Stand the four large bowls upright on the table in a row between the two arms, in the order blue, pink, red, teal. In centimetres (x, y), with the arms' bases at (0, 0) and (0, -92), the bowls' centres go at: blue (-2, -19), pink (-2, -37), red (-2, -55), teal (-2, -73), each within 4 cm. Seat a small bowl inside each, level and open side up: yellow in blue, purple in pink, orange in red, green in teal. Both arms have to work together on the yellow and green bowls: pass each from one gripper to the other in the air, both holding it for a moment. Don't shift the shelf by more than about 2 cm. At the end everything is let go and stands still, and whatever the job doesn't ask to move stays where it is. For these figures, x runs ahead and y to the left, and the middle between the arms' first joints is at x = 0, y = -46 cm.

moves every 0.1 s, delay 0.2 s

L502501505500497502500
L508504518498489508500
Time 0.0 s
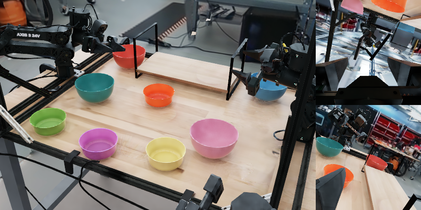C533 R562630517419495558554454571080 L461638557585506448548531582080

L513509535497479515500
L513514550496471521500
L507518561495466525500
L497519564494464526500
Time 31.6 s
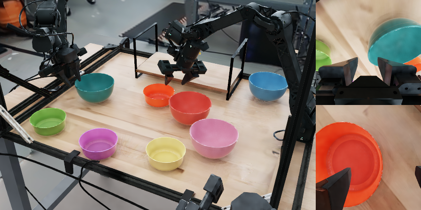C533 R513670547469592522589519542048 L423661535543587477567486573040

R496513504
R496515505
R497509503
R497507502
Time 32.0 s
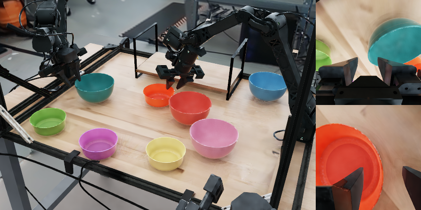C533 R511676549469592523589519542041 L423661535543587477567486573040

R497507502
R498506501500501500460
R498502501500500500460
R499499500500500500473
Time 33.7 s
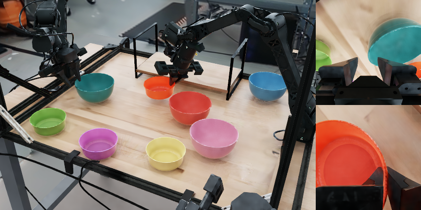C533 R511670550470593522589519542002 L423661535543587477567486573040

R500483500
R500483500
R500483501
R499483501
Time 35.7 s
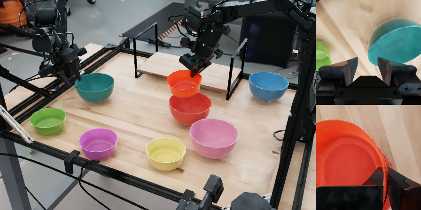C533 R530649525471594516562506578002 L423661535543587477567486573040

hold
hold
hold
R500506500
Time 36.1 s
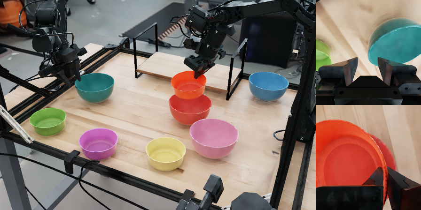C533 R530649524471594515562506579002 L423661535543587477567486573040

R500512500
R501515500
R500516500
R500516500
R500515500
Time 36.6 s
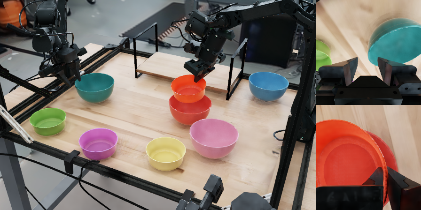C533 R531654524471594515562506579002 L423661535543587477567486573040

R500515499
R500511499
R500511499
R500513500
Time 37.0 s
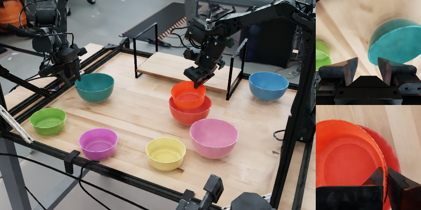C533 R531660524471594515562506579002 L423661535543587477567486573040

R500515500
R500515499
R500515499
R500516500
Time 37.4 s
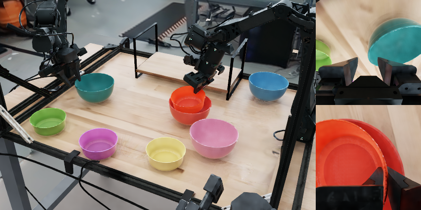C533 R531665524471594515562506579002 L423661535543587477567486573040

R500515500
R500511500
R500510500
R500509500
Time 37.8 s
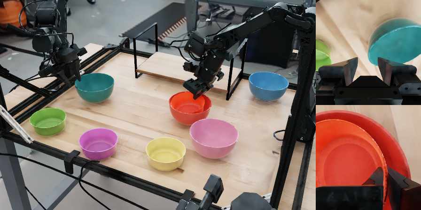C533 R531670523471594515562506579002 L423661535543587477567486573040

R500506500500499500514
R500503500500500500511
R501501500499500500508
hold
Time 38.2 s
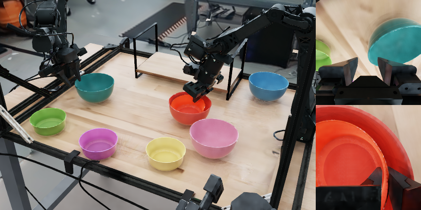C533 R531673523471594515561506579012 L423661535543587477567486573040

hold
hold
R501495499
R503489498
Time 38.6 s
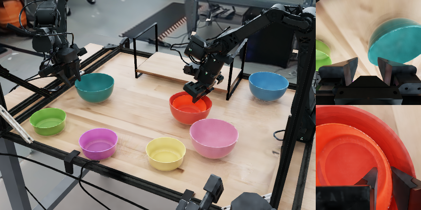C533 R531673523470594515562507578012 L423661535543587477567486573040

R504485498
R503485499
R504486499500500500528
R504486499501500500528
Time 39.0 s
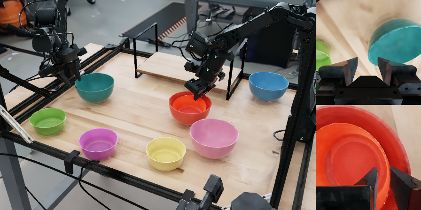C533 R532668523471594515562507579012 L423661535543587477567486573040

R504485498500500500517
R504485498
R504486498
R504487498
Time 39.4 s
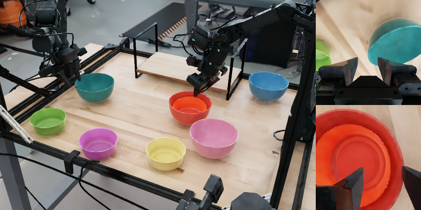C533 R534662522471594515561507579040 L423661535543587477567486573040

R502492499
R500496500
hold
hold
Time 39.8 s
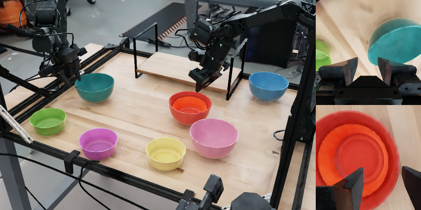C533 R534659522471594515562507579040 L423661535543587477567486573040

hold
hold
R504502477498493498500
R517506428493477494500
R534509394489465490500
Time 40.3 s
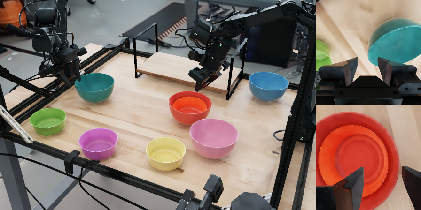C533 R535659520471595514560507580040 L423661535543587477567486573040

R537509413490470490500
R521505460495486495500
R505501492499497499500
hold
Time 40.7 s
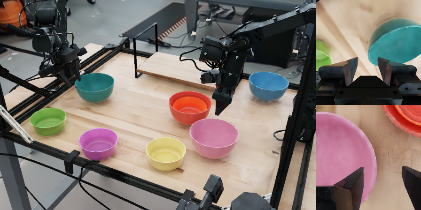C533 R546661488481598492527513595040 L423661535543587477567486573040

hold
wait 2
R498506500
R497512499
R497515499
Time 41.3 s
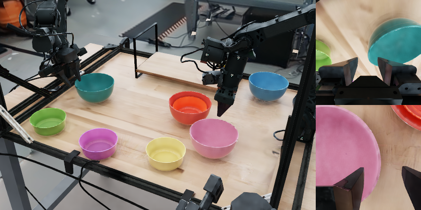C533 R546661488480598492528513595040 L423661535543587477567486573040

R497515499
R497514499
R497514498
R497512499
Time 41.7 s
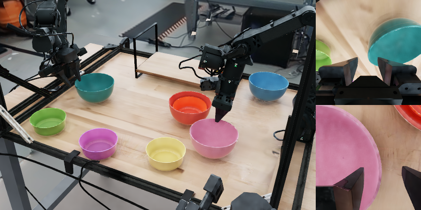C533 R545667488480598492528513595040 L423661535543587477567486573040

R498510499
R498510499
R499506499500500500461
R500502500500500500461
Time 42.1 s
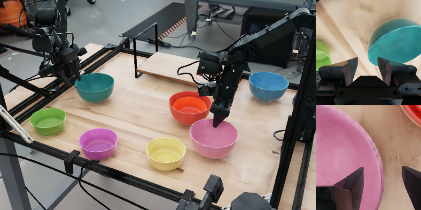C533 R544672488480598492528513595040 L423661535543587477567486573040

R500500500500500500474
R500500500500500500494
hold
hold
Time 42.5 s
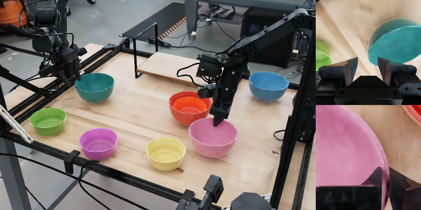C533 R544672487480598493528513595004 L423661535543587477567486573040

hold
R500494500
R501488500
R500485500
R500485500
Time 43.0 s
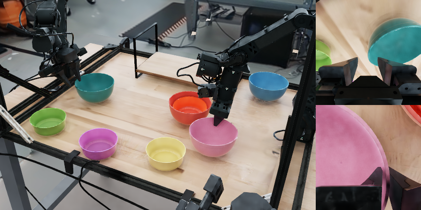C533 R544671488481598493528513595004 L423661535543587477567486573040

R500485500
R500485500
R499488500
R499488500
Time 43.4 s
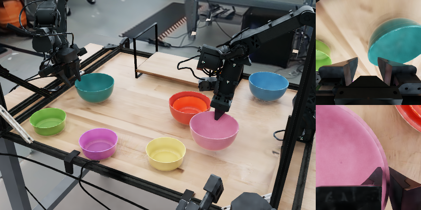C533 R544664488481598493528512595004 L423661535543587477567486573040

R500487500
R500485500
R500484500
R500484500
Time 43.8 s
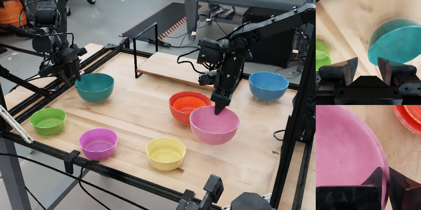C533 R544660488481598493528512595004 L423661535543587477567486573040

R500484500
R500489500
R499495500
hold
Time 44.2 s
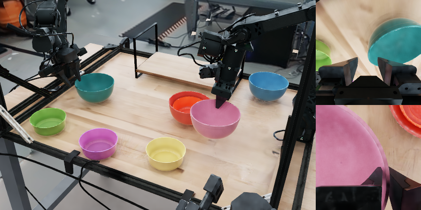C533 R544654488481598493528512595004 L423661535543587477567486573040

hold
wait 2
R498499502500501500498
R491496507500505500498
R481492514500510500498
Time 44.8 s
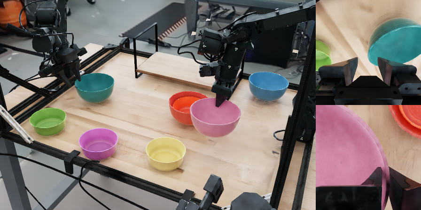C533 R543654488480598493528512595004 L423661535543587477567486573040

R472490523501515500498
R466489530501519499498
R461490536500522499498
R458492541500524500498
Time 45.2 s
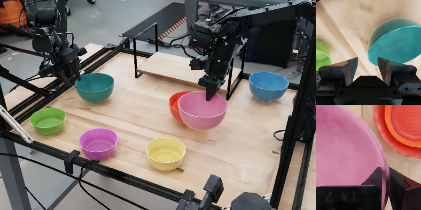C533 R533650496480598497545512588004 L423661535543587477567486573040

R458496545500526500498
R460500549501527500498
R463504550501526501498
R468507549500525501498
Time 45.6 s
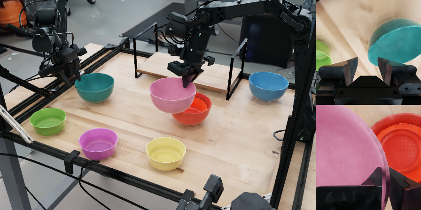C533 R516649513481598505573511567004 L423661535543587477567486573040

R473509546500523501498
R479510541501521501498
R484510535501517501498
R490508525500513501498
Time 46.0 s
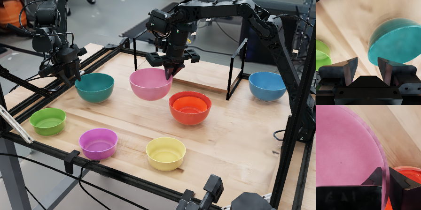C533 R505653531483598512591511540004 L423661535543587477567486573040

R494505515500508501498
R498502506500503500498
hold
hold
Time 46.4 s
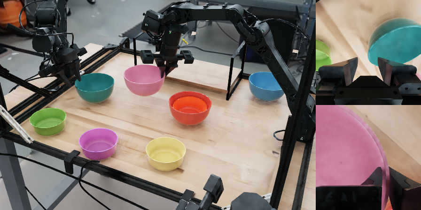C533 R502656538484598514595512528004 L423661535543587477567486573040

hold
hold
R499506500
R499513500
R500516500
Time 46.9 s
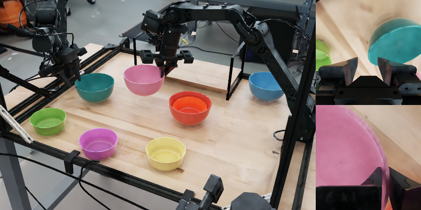C533 R502657538484598514595511528004 L423661535543587477567486573040

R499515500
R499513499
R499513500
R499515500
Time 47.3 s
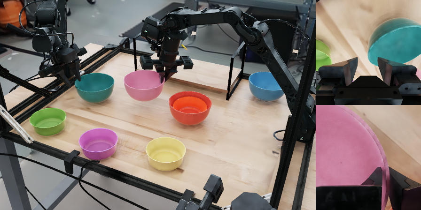C533 R501663537484598514595511528004 L423661535543587477567486573040

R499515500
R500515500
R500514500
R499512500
